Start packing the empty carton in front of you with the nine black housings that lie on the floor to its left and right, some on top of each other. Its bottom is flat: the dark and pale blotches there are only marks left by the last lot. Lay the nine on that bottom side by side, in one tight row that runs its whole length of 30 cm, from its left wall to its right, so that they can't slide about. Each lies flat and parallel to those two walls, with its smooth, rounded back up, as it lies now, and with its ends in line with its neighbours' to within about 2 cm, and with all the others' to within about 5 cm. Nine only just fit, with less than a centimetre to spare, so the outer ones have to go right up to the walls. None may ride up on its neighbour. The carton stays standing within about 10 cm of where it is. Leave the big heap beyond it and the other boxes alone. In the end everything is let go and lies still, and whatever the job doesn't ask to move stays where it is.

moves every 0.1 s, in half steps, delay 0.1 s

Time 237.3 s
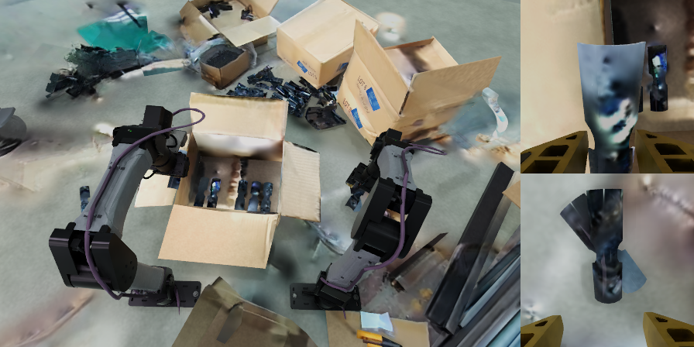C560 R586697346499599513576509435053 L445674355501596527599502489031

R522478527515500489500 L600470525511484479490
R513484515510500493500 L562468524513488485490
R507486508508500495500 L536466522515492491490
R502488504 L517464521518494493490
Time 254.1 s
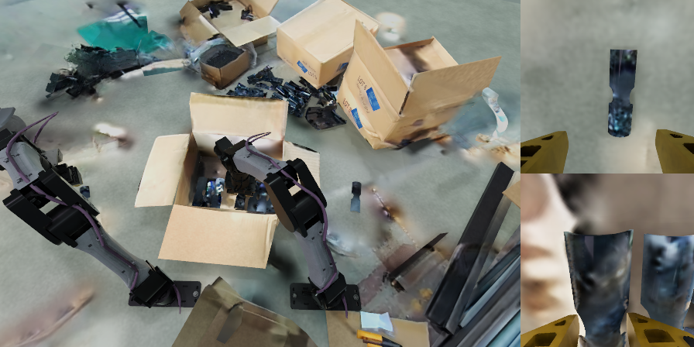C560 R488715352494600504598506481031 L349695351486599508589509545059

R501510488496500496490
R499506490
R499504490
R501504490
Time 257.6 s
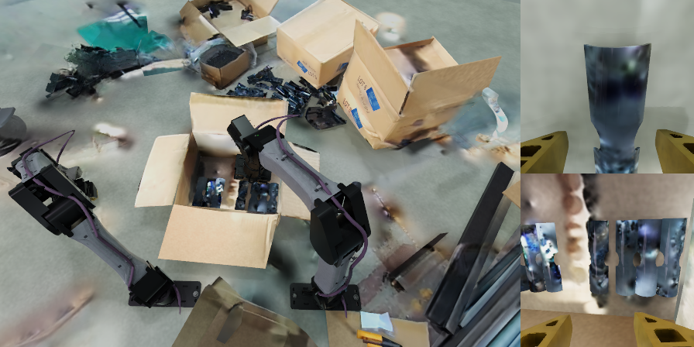C560 R499680349482596523597521485041 L350720349500600496591502541059

R644450520528486494506 L504504504
R648460520525484488510 L504504504
R650462522525484486507 L504502504
R650462524525482484509 L504502502
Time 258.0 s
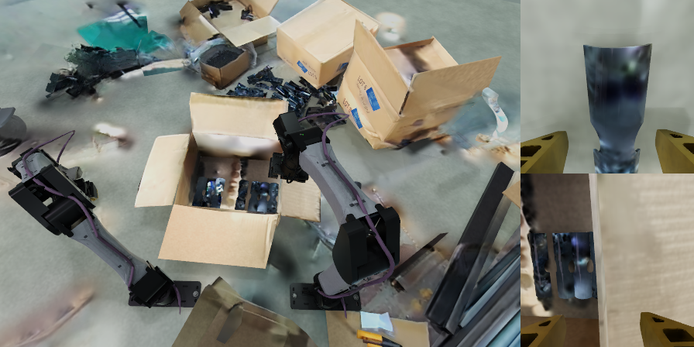C560 R526677349488596526598516486051 L350720349500600496591502541059

R652464524525482480505
R654468525523482478500
R656474527520482477500
R658500529515482479500
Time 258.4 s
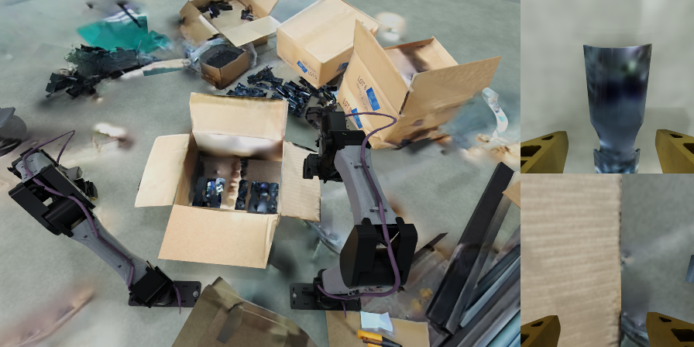C560 R552677349496596527599508487058 L350720349500600496591502541059

R661526531509482479500
R649560534499484484500
R637580535495486490500
R603562535500488494500
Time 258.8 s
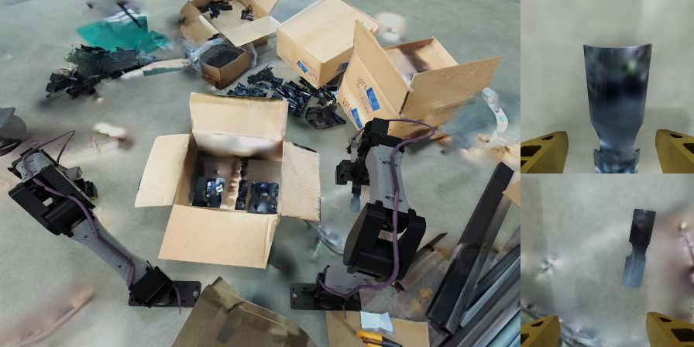C560 R577686347501598518599501487058 L350720349500600496591502541059

R579540537506490494500
R547504541514492493500
R531484544520494493500
R523472545524496492500
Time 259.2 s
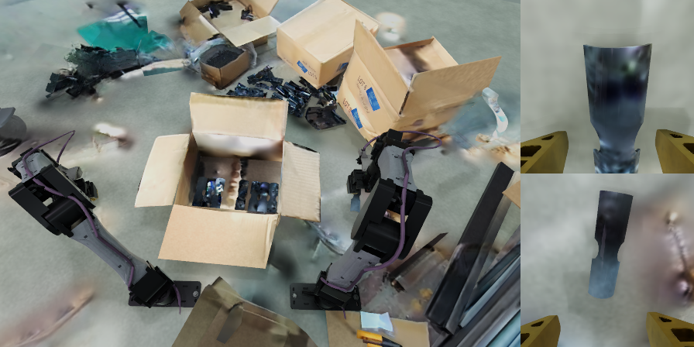C560 R588697345499600508599502489058 L350720349500600496591502541059

R519468547523496490500
R519468545524498492500
R517468545522498493500
R517468543522498493500
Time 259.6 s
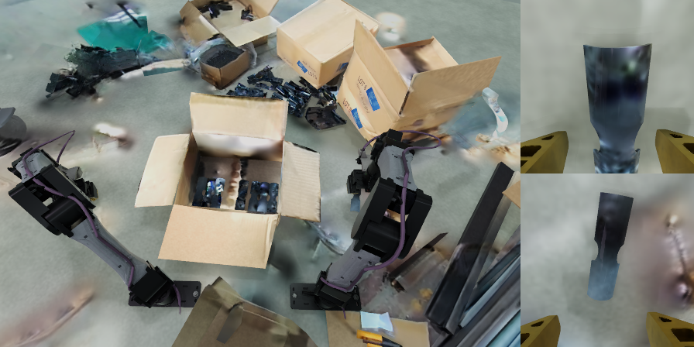C560 R588697346500600509599501490058 L350720349500600496591502541059

R517472539520498493500
R510480527516498495500
R505486516510500497500
R501488508506500500500
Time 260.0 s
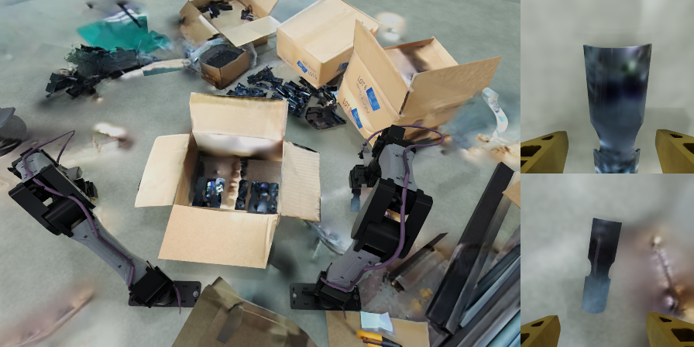C560 R590695351502599515600499491058 L350720349500600496591502541059

R500488502
R500490500
R500494500
hold
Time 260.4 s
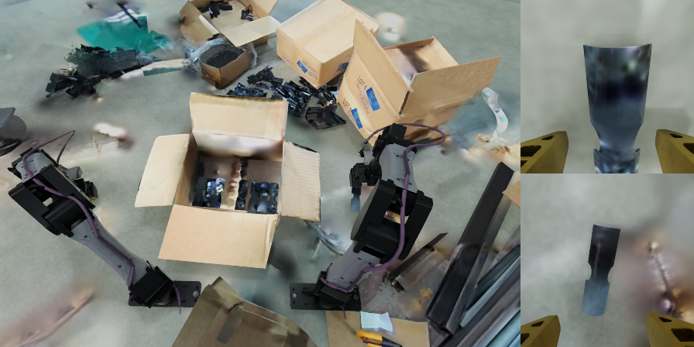C560 R590694352503598518600499491058 L350720349500600496591502541059

R500502496
R500504496
R500504496
R498504496
R498504496
R498502496
R498502496
R498502496
R500502498
hold
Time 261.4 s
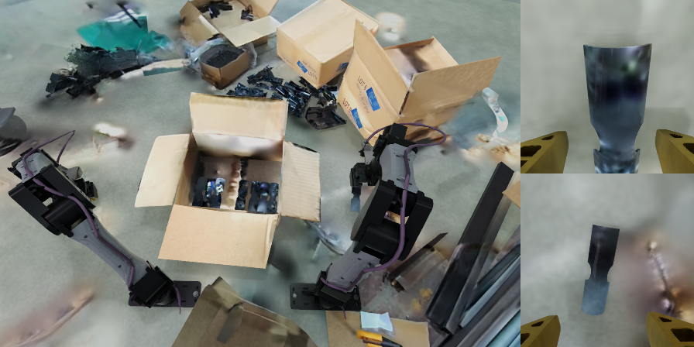C560 R590694351503598518600499491058 L350720349500600496591502541059

hold
L502502500498500498462
L502502500498500498462
L500502498498500500480
L500502498498500500491
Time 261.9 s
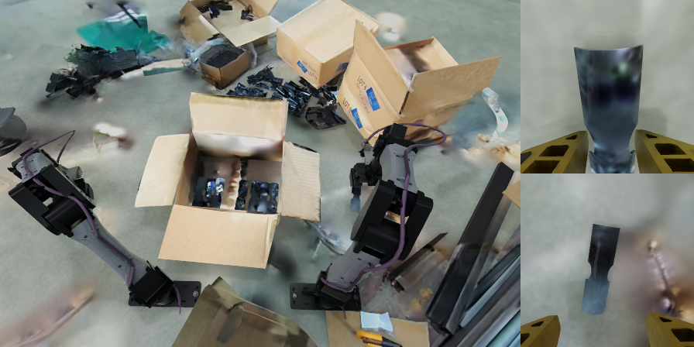C560 R590694351503598518600499491058 L350720350500600497591502541031

L500502498498500500491
L500502498498500500491
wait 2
L500498500
L502494500
L502470500502500504490
L502446500507500508490
L502400500513500515490
L502352500520500523490
L496304504528500532490
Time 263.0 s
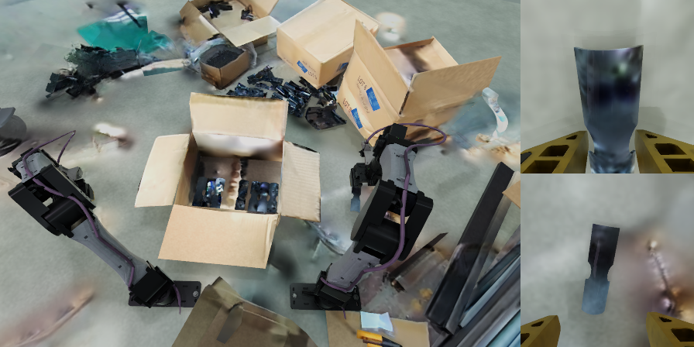C560 R590694351503598518600499491058 L351718349499600496591503541031

L493280509535500538490
L496294504532500534490
L498316504528500530490
L496352506524500524490
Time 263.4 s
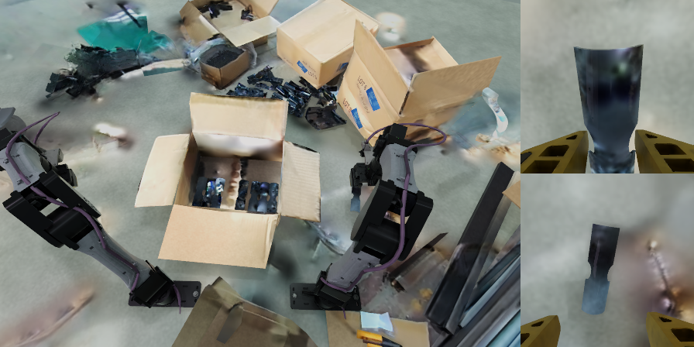C560 R590694351503598518600499491058 L350690350483598510590511542031

L498378504519500521490
L500410502517500517490
L500428502515500515490
L518438505513502513490
